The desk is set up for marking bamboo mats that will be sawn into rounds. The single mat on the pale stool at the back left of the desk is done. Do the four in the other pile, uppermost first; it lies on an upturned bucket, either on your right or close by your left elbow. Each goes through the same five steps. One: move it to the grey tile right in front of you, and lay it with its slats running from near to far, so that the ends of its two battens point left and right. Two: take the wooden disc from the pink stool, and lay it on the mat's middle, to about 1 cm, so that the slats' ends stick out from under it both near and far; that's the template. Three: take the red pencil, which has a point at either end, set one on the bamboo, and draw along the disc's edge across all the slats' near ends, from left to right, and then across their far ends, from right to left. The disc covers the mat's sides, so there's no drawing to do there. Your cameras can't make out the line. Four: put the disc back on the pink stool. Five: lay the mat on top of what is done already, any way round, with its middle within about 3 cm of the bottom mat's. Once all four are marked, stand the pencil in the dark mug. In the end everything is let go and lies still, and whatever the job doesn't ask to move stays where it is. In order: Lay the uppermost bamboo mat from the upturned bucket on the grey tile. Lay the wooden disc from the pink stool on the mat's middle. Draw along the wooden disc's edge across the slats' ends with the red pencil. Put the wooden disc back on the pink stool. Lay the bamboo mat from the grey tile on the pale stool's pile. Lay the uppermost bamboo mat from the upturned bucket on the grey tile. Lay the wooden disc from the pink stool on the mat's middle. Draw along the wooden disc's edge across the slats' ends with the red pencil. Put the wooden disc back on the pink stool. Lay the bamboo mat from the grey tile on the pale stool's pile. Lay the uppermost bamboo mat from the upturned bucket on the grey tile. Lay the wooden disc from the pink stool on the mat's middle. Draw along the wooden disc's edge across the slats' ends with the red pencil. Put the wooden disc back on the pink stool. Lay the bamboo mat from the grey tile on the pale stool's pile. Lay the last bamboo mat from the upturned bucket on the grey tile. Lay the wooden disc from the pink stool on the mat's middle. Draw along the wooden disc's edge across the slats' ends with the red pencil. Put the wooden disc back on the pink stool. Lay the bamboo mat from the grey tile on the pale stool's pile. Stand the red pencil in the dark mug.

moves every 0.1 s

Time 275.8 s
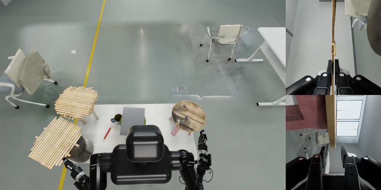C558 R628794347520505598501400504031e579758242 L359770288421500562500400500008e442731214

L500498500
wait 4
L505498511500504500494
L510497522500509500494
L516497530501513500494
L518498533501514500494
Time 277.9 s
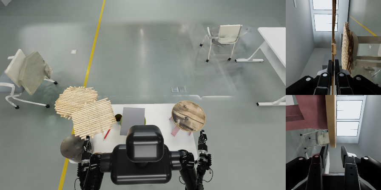C558 R628794347520505598501400504031e579758242 L395771330490497599500400496008e422739219

L531506521500517500494
L532506521500517500494e489517512
L532506520500517500494e492520513
L529505520501516500494
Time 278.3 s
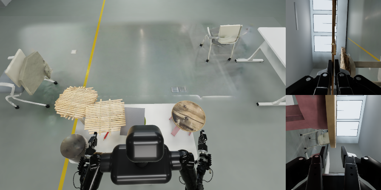C558 R628794347520505598501400504031e579758242 L409773337514497599498400497008e417745223

L530506520501518500494
L532506520500519500494
L532505520500519501494e484520523
L532505520501519501494e487522526
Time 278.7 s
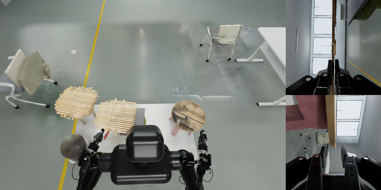C558 R628794347520505598501400504031e579758242 L422776345540497592498400498008e408751231

L530504520501518500494
L532505519501519501494
L532504519501520501494
L531504519501520501494
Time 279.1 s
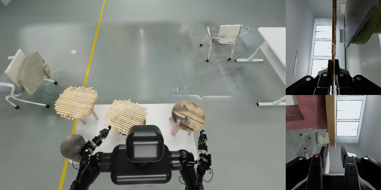C558 R628794347520505598501400504031e579758242 L435779351563497577497400499008e401758244

L528505518500519502494
L524506516500517503494
L516504512501511503494
L507507508501505501494
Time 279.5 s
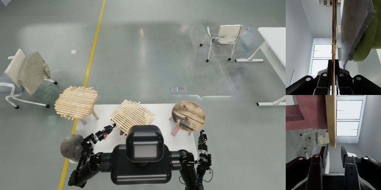C558 R628794347520505598501400504031e579758242 L443781356577500564500400500008e397761256

L502512503e493498512
L501513502499501500494e492496509
L499510502
L500507502
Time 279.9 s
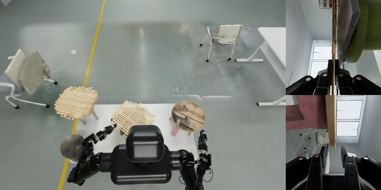C558 R628794347520505598501400504031e579758242 L444786356578500562500400500008e395761260

L501508502
L501508502500500501494
L500509501
L500510501
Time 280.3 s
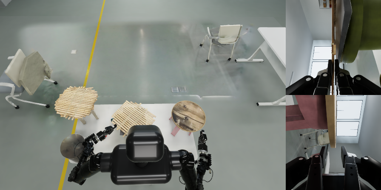C558 R628794347520505598501400504031e579758242 L444788357579500562500400500007e395762261

L500508501
L500504501499500501519e496497502
L500502500499500501519e496497501
L500501500500500501515
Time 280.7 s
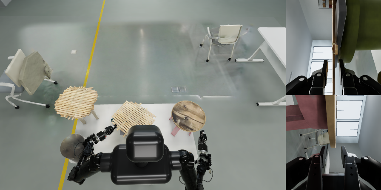C558 R628794347520505598501400504031e579758242 L444789357578501562501400500022e395761262

hold
L500502501
hold
hold
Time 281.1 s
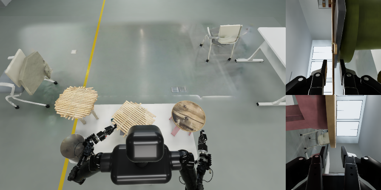C558 R628794347520505598501400504031e579758242 L444790357578501562501400500025e395761261

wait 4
L499500501500493500500
L497500502500487500500
L497500499499483499500
L496500500500481499500
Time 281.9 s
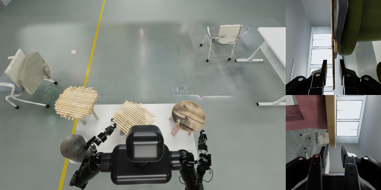C558 R628794347520505598501400504031e579758242 L442789359565501576502400500025e400763254

L497499500500480499500
L497499500500480499500
L497499500500480498500
L496499500500480498500
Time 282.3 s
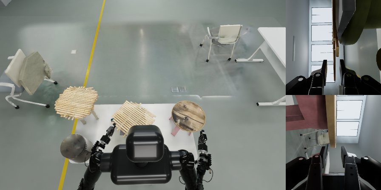C558 R628794347520505598501400504031e579758242 L440789360540500591502400499025e412765244

L497499500500481498500
L497499500500481498500
L497499501500480499500
L496498501500480499500e522503495
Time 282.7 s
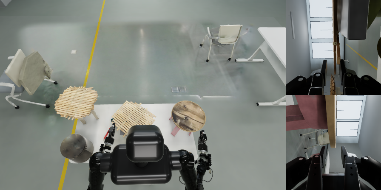C558 R628794347520505598501400504031e579758242 L438789361513500599502400499025e425767240

L496498501500482498500e513503500
L497498501500485499500
L499498502501492499476
L500498501501497499476e501501502
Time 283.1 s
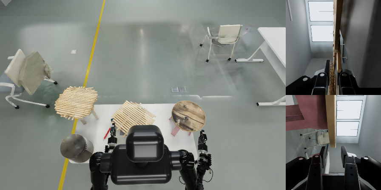C558 R628794347520505598501400504031e579758242 L437789361496500600500400500014e430768240

L500499500500499500486e495500501
L500498500500501500494
L500499500500501500494
L500498500501500500494
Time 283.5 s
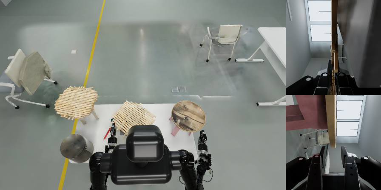C558 R628794347520505598501400504031e579758242 L437789361496500600500400500007e428768240

L499489505501503500494
L498480509500507500494
L497478517501513501494
L497483522501518501494e447496524
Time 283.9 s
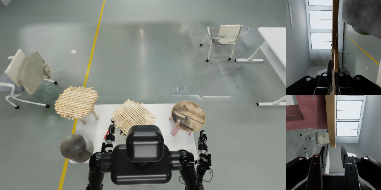C558 R628794347520505598501400504031e579758242 L436783365509500600499400500007e420767243

L497488525501520501494e446496532
L499492526501520502494
L500496526501519502494
L502497526501519502494
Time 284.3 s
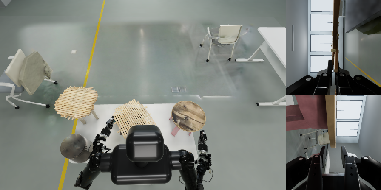C558 R628794347520505598501400504031e579758242 L437782375537500593499400501008e404766256

L503496527501519501494
L504495527502519501494
L507494527502519501494
L508494526501519500494
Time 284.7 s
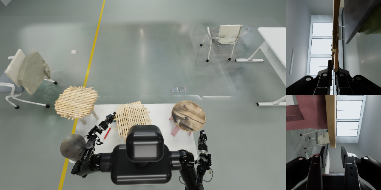C558 R628794347520505598501400504031e579758242 L440782383558500581500400501008e396765271

L509496525501518500494
L510499525501517501494
L506508517500510502494
L501514511500503502494
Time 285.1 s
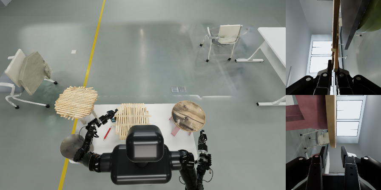C558 R628794347520505598501400504031e579758242 L443785391575502566502400501008e396763290

L501513503
L501510501499500501494
L500512500498500502494
L500510500498500502522
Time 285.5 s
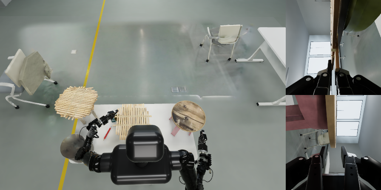C558 R628794347520505598501400504031e579758242 L444789392575504566504400503009e398763292

L500504500499500501522
L499501500500500500517
hold
hold
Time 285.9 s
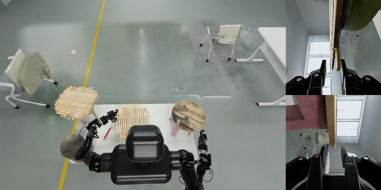C558 R628794347520505598501400504031e579758242 L443790392575505566504400503028e398763292

hold
hold
L494500500
L489500500
L488500500
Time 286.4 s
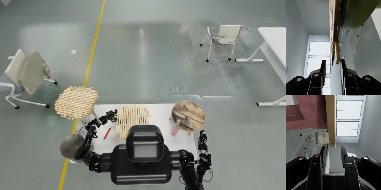C558 R628794347520505598501400504031e579758242 L441790392575505566504400503028e397762292

L492500500
L491496500498500503500
L488492500496500505500e484486496
L490493500498500503500e487489497
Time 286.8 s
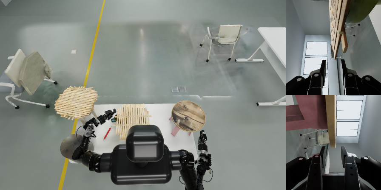C558 R628794347520505598501400504031e579758242 L438788392575509566507400506028e394760292

L494499499
L499500500
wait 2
R499500501502501499500
R498500503505502498500
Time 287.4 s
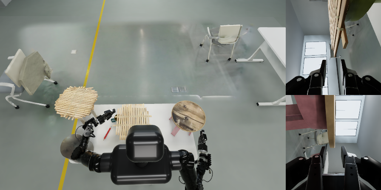C558 R628794347521502598500400502031e579759243 L437788392575510566508400506028e393759292

R495501509504502499500
R492501513
R491499515
R491499514
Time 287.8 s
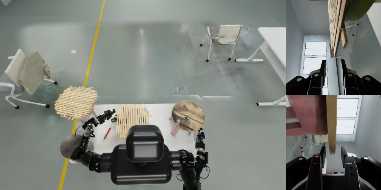C558 R625795351522500598500400500031e577761245 L437788392575510566508400506028e393759292

R495499508501500500468
R498499503501500500468
R500500500500500500480
R499499500500500500490
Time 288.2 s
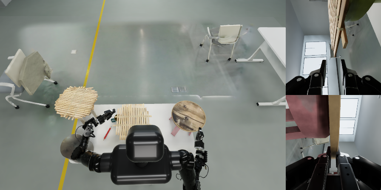C558 R625795353522500598500400500011e577762246 L437788392575510566508400506028e393759292

R499499500500500500490
R500499500500500500490
R500491500
R500482500e496497493
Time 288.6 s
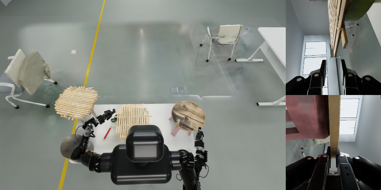C558 R624794353522501598501400501011e577762245 L437788392575510566508400506028e393759292

R501477500
R500477500
R499485500
R500493500
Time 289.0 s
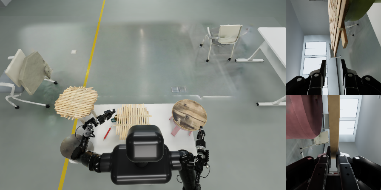C558 R624787353522501598501400501011e576760242 L437788392575510566508400506028e393759292

R501498500
R501497500
R501497500
R501497500
R501498500
R500498500
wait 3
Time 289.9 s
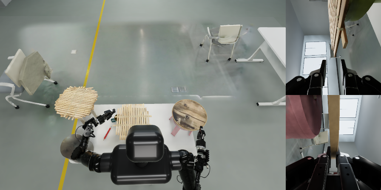C558 R624786353522501598501400500011e576760242 L437788392575510566508400506028e393759292

hold
R489498503501497500490 L494505499497499505500
R477497505502494501490 L489510498494497511500
R466497507502491502490 L485513496492497514509
R464497507502490502490 L485515494491497515509
